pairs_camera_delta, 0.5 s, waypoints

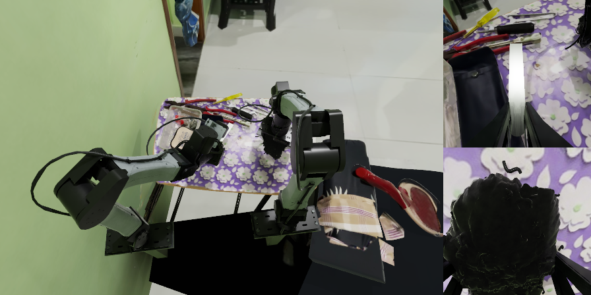R 192 -22 962, 2 45 89, 90 38 -21, 83. L -15 -16 919, 38 -29 88, 86 46 -21, 17. Camera 875, -2 -48 -88

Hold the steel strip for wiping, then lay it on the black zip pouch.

R: position x=+0 y=+19 z=+7 rotation rx=-2.5 ry=+0.0 rz=+0.1 grip=-40 | L: position x=-35 y=-23 z=+15 rotation rx=+5.7 ry=-7.5 rz=-22.1 grip=-17
